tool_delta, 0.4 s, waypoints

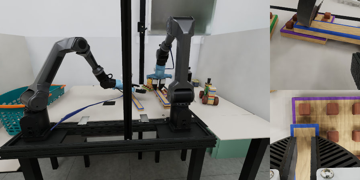R 158 269 879, -1 94 33, 100 -1 6, 14. L 41 260 831, 89 28 35, 37 -1 -93, 95. Camera 318, 0 31 95, 100 0 0

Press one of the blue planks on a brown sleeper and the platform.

R500501501501502500499 L500500500500500500501
